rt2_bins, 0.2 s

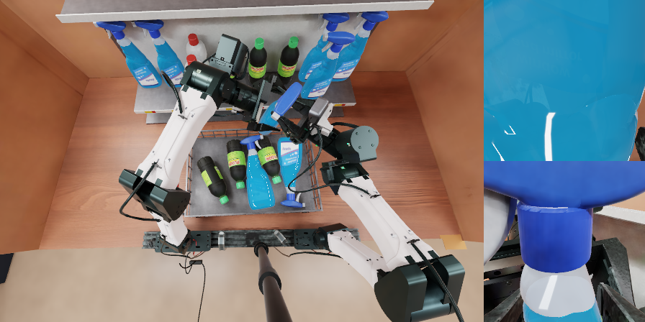R 331 -68 383, 54 82 20, 79 -57 23, 46. L 339 -75 344, -13 -89 -45, 89 -30 34, 92. Camera 64 27 792, 30 1 -95, -2 -100 -1

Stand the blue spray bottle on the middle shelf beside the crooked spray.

0 128 128 128 127 129 128 252 128 128 128 129 128 127 0
